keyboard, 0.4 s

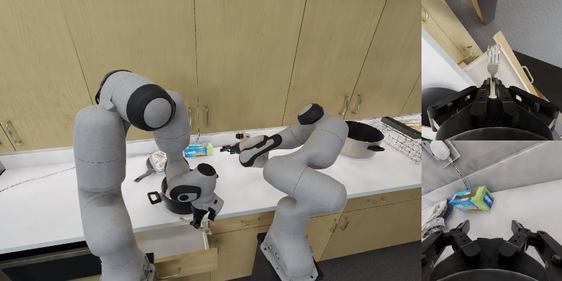R 101 814 1157, -64 58 51, 77 49 41, 85. L -58 828 619, -13 99 4, -42 -2 -91, 9. Camera 889, 0 53 85, 100 0 0

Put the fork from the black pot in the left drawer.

L> a10 f2 i1 j2 x9
